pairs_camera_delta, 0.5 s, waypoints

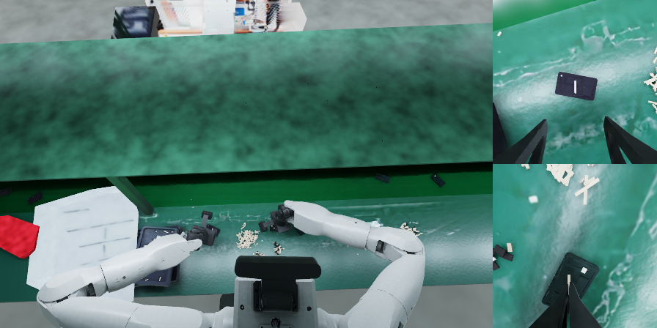R 146 299 1383, -12 51 85, -35 -83 44, 2. L -176 311 1309, 12 10 99, 97 21 -14, 59. Camera 1387, -2 -47 -88

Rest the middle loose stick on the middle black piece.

R: position x=+2 y=-7 z=-8 rotation rx=-0.1 ry=-0.7 rz=+0.4 grip=+14 | L: position x=+0 y=+0 z=+0 rotation rx=+0.0 ry=-0.1 rz=+0.0 grip=+1
